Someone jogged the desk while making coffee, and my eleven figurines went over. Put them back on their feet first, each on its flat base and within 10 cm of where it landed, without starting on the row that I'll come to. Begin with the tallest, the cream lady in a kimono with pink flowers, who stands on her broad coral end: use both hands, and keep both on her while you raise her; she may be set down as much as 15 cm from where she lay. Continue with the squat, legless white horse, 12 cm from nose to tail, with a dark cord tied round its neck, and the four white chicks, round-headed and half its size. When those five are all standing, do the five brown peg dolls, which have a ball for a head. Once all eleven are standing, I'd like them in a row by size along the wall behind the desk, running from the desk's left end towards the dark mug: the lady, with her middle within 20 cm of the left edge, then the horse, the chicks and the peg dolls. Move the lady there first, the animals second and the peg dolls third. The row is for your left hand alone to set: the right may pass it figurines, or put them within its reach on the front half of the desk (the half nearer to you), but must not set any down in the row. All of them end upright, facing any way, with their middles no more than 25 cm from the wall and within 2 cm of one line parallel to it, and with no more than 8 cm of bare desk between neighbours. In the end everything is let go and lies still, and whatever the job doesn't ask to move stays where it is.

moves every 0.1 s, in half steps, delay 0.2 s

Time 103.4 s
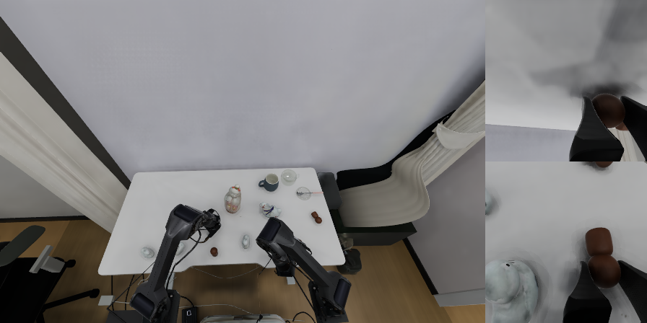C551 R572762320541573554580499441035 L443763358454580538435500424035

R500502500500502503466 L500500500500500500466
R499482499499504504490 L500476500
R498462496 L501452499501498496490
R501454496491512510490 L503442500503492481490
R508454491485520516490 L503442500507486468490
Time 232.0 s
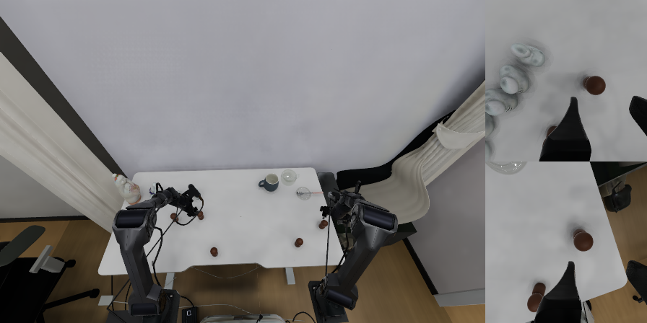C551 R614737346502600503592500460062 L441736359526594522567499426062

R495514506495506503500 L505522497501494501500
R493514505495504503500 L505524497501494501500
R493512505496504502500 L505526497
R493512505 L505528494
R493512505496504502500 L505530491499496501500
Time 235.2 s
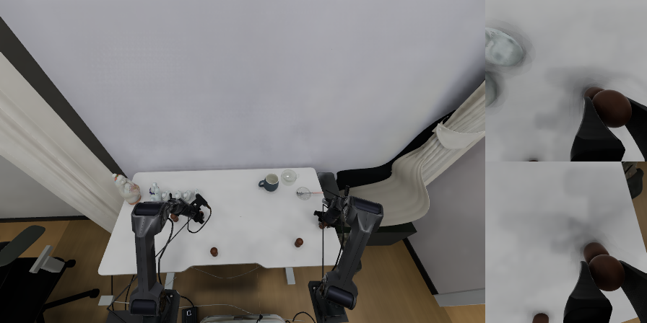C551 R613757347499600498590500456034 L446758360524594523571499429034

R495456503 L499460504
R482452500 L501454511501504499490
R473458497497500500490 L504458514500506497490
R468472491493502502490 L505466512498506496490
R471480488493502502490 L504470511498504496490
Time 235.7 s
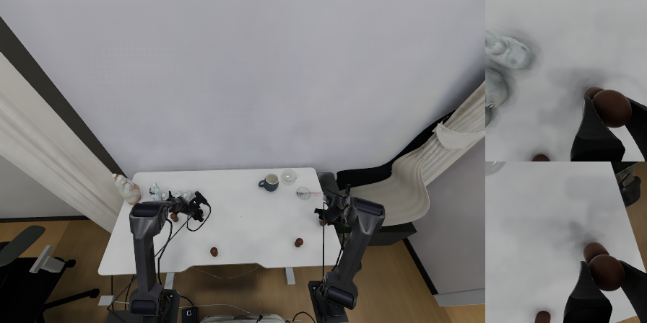C551 R612752350500600502590501457034 L446753362523594524569501428034

R477482487493502502490 L502474510
R481482488494502500490 L501476508500504497490
R481482488 L501476508
R484482488 L501476508500504497490
R484484488 L501476508
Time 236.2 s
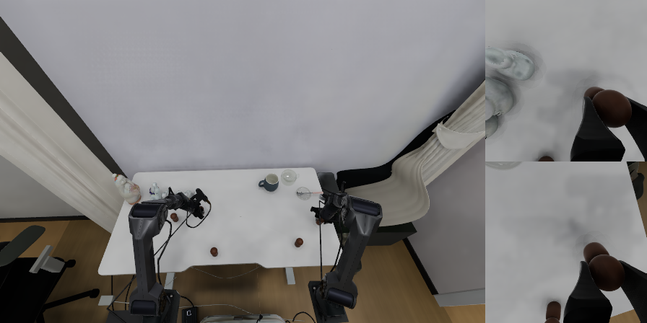C551 R607750350499600500590501456034 L447750364525594522567499426034

R489486488 L499480507
R495488488 L497484503
R499490489 L497486503
R499492489 L496486502
R499492489 L496488502
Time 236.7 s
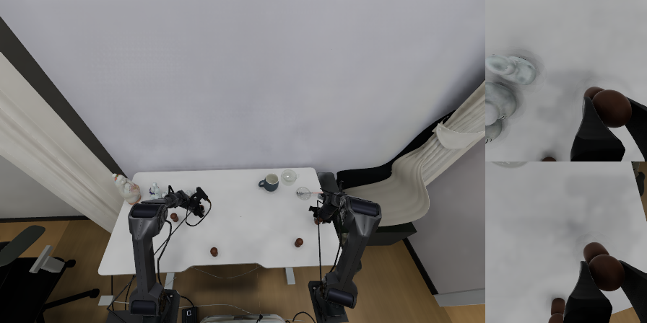C551 R605749350499600500590501456034 L447749365526594522566499425034

R501492490 L496488502
R500496494 L499490501
L499494501
hold
hold
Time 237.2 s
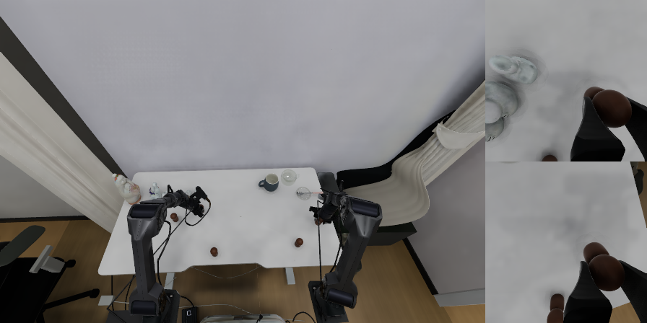C551 R605748349500600498590500456034 L447748365527594522566499425034

hold
R470496500499500501490 L506494521499510499490
R441494501496500502490 L511490539498520496490
R431492500 L513492543497522497490
R422494501 L512504538494524498490
R419498501 L514512536493526499490
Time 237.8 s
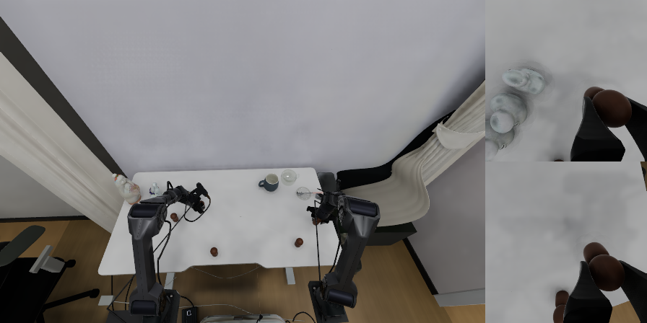C551 R596747349499600497590499456034 L448744372530593521559498420034

R428500500497500500490 L512516532494524500490
R426502502 L511516533496524502490
R421502502 L512516535497526500490
R428502503 L512516529497524500490
R425502503 L512518526499522501490
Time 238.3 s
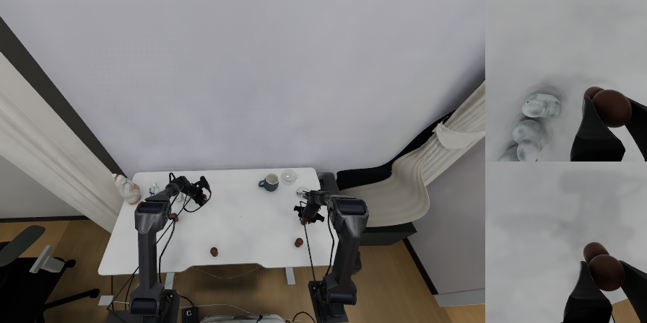C551 R581747348499600495590499457034 L450745382533593515547497412034

R421504505503500500490 L512520526497522503490
R430504507 L509520524499520504490
R424506510 L507520522500520503490
R420510512 L508522521500518503490
R434512508503502500490 L511522515500516503490
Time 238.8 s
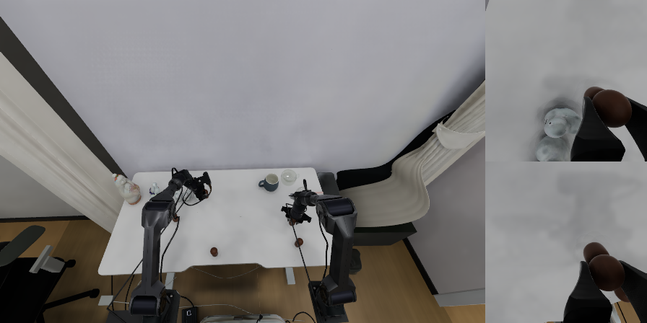C551 R567747348500600496590498457034 L450746388533594512537499407034

R434516505503502500490 L509526514500514503490
R431518506504502501490 L508528515500514503490
R433526510506502502490 L508534515500514503490
R436530512506502502490 L505538512499512501490
R455536511506502502490 L502540507499508501490
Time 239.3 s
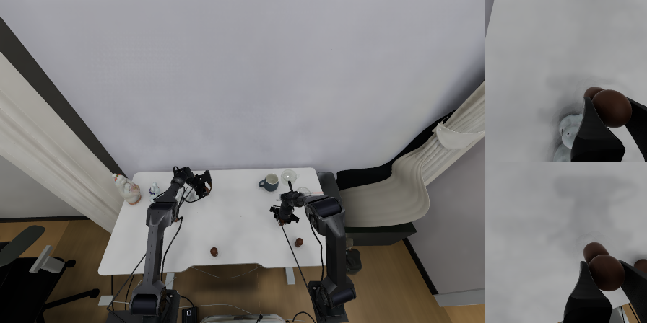C551 R552750347500600497590498457034 L450750394532594511529501404034

R470538513506502502490 L500538503497506500490
R484534512 L499532499
R491530513 L499528499
R494520513 L500520497
R497512513 L501516496
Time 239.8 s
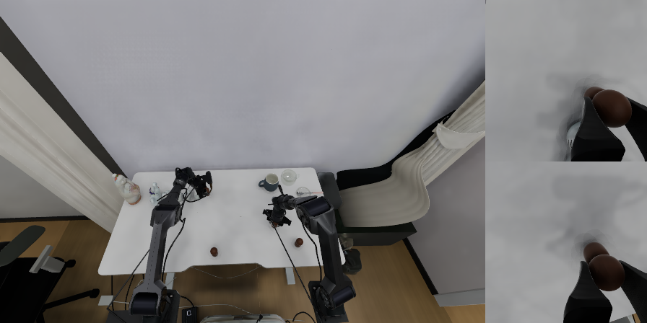C551 R547755347500600497590499456034 L450755395532594510527501404034

R497506513504500501528 L501512496500502500520
R497506513504500501528 L501512496500502500520
R495506512504500501523 L501512496500502500517
R495506512 L501510496
R496504510 L503508497
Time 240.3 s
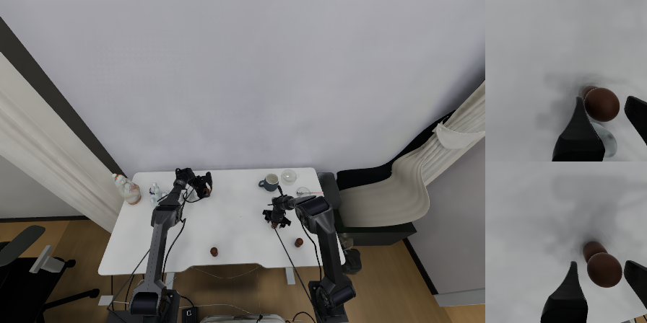C551 R547756348500600498590499456060 L450756395532594509526500403052

R499504504 L501506499
R500502503
R500484500 L497486500
R500466500 L493468499
R501440499 L487440497
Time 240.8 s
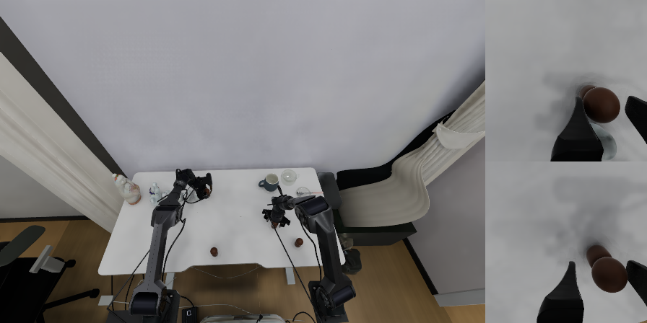C551 R547757349499600500590500456060 L450757394532594508525500403052

R501418499 L480420496
R502414494 L480418496
R504420490 L481426491
R502448491 L489456488
R502470494 L495480488
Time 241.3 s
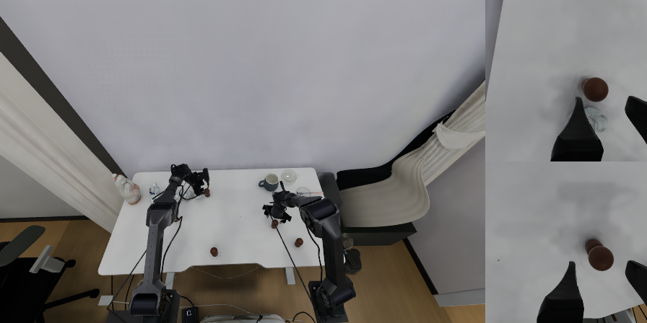C551 R546744350499600501590502456060 L447743395532594512526503404052

R502486494 L499496489
R502490494 L499500489
R501490496 L501500490
R501490496 L499500492
R501492496 L500498494
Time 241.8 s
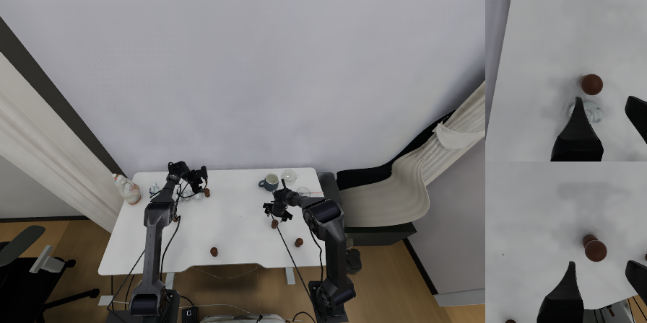C551 R546741350499600501590501456060 L446741394533594510526502403052

R501496499 L500498497
hold
hold
hold
hold
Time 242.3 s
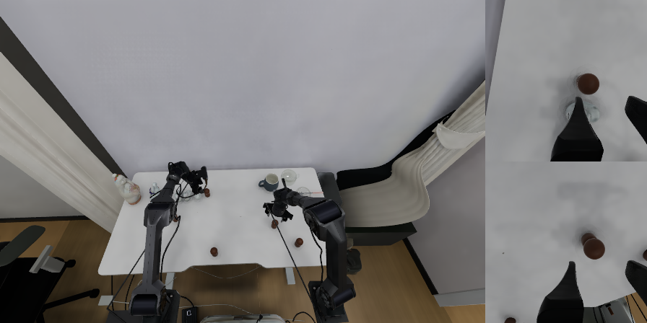C551 R547740349499600500590501456060 L446741393533594509526500403055

L488500489499498499510
L476500479496496499510
L457504462496490496505
L445506451494486495500
L454506465498488496500
L454504465501486496500
L451504459503484497500
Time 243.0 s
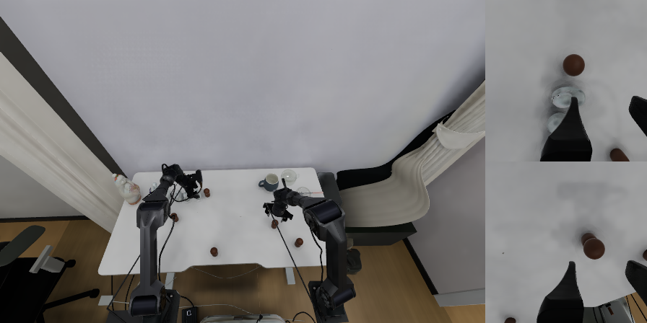C551 R547740349499600500590501456060 L438741384534594505531494405062

L455506460503486497500
L449506458503484497500
L443506455504482498500
L449506461504484498500
L446506458506482500500
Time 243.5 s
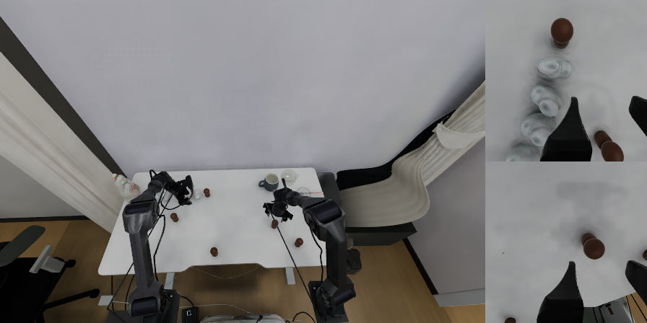C551 R547740349499600500590501456060 L428741374535593507539492408062

L445506454506480502500
L449506458506482502500
L449508461507482504500
L452508463507482504500
L455506466504482504500
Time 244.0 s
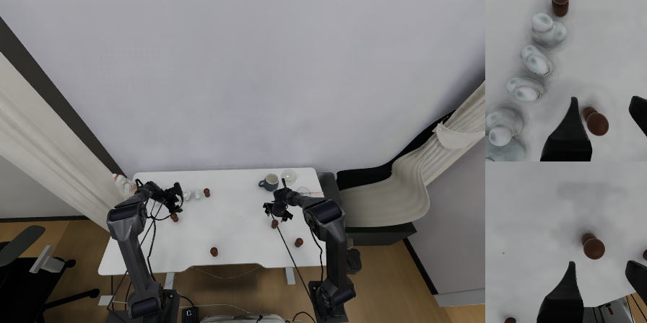C551 R547740349499600500590501456060 L417741363532594514551495414062

L461506471504486504500
L476504484503490503500
L481506488503492503500
L482504490503492503500
L482506487503492503500
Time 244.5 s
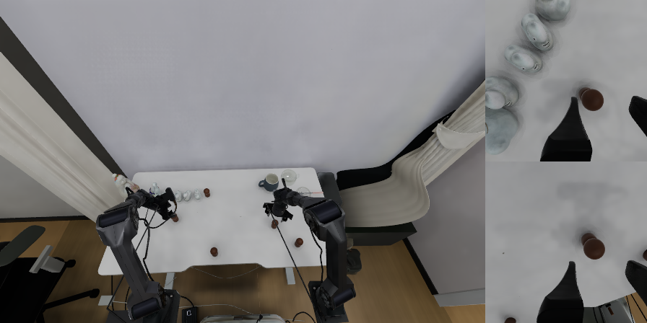C551 R547740349499600500590501456060 L411741358530594517557497418062

L482506487503492503500
L482506490503492503500
L484504491503494503500
L484504491503494503500
L487504494503494503500
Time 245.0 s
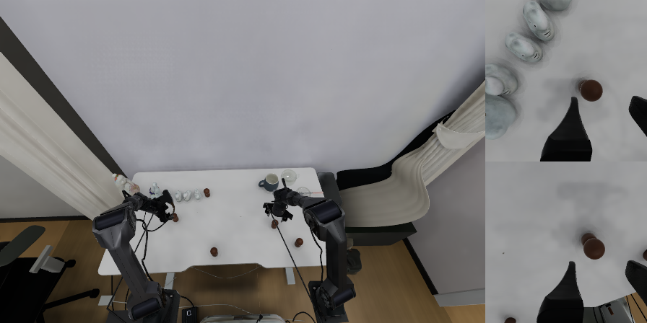C551 R547740349499600500590501456060 L408741355528594519560499420062

L490504496
L494504500
L497504500
L497506500
L497506500
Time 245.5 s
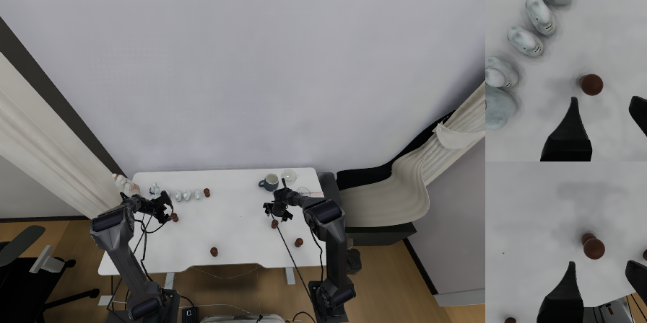C551 R547740349499600500590501456060 L407741354527594520561500421062

L497504500
hold
hold
hold
hold
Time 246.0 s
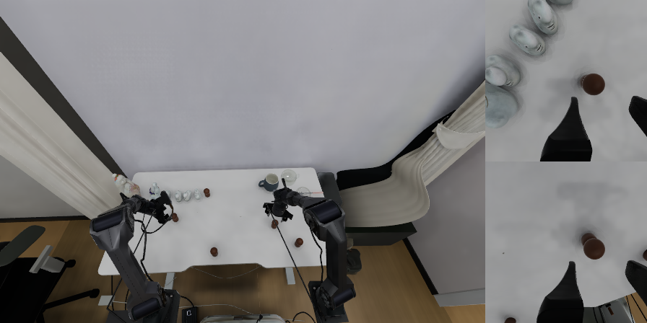C551 R547740349499600500590501456060 L407742354526594522562501422062

L507522504
L512542508
L516560512
L522568514
L522560517
L519550517
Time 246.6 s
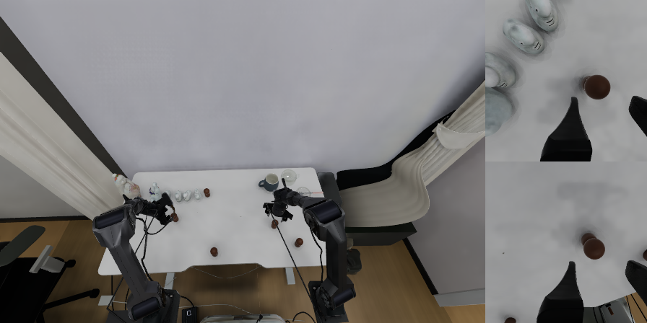C551 R547740349499600500590501456060 L408749355526594521563500422062

L514534518
L510526516
L507514514501502501460
L506508511500502500460
L505502510500502500460
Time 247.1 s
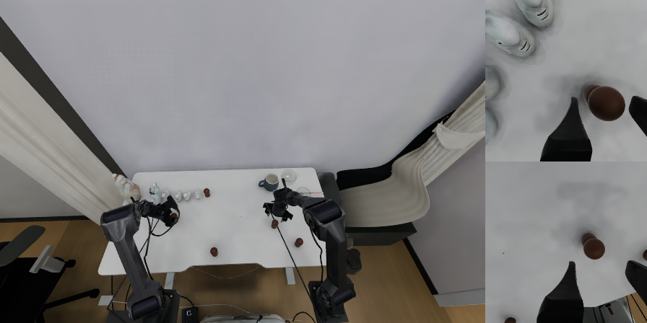C551 R547740349499600500590501456060 L410757356526594521563500422048

L506502508500502500466
L506502505500502500466
L506502505500502500466
L504478504
L504452501500502497490
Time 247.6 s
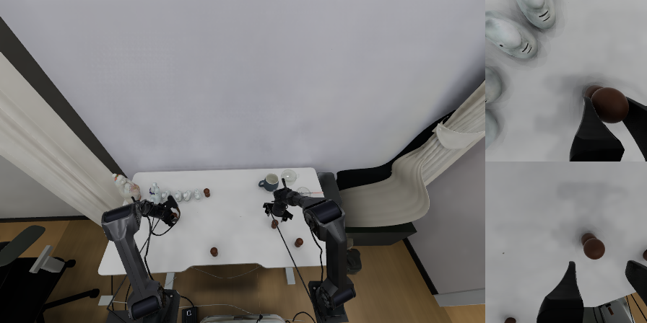C551 R547740349499600500590501456060 L410757357526594522563501422035

L516420506
L529396512500506494490
L525422511498506496490
L517454505
L507482498
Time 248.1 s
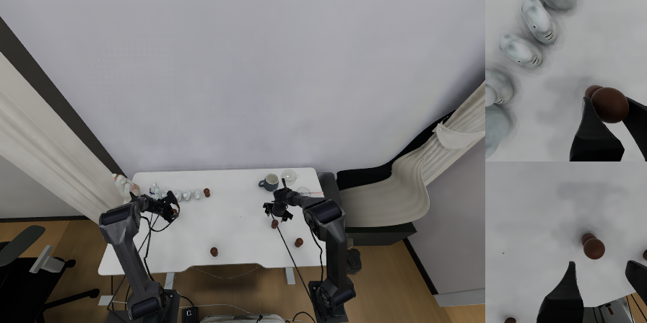C551 R547740349499600500590501456060 L413745359527594521561500421035

L503490497
L503488500
L503490500
L501490501
L501492501
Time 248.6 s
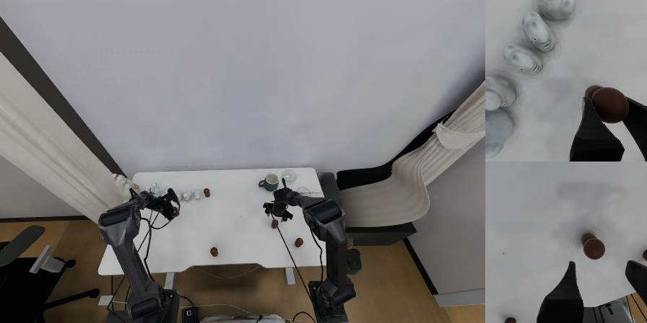C551 R547740349499600500590501456060 L414743359528594519561498421035

L500496500
hold
hold
hold
L531480517500506500490
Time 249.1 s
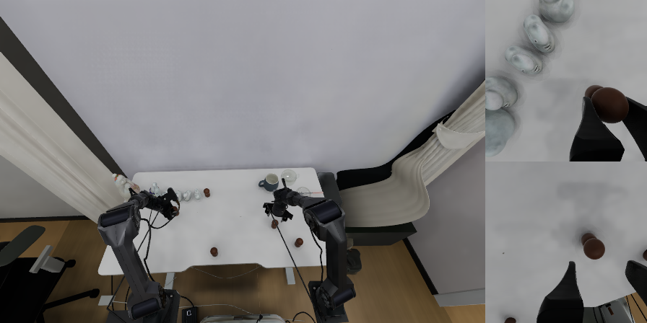C551 R547740349499600500590501456060 L414742359528594520561498420035

L562460533499512499490
L581458545496514499490
L583468544496514499490
L573482535496510499490
L570496533494510500490
L573506532493510499490
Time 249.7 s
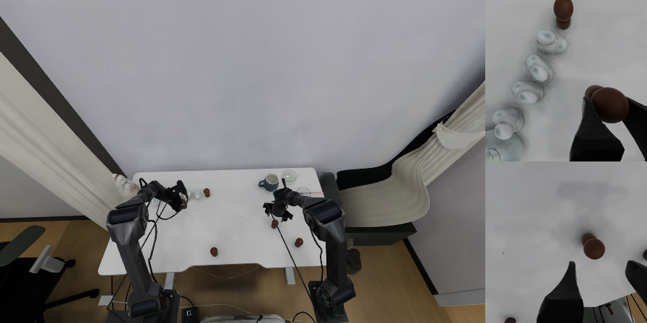C551 R547740349499600500590501456060 L428734368530594517553499415035

L569508531494508500490
L570508533496508499490
L573510535497508500490
L569510534497508500490
L570514535497506500490
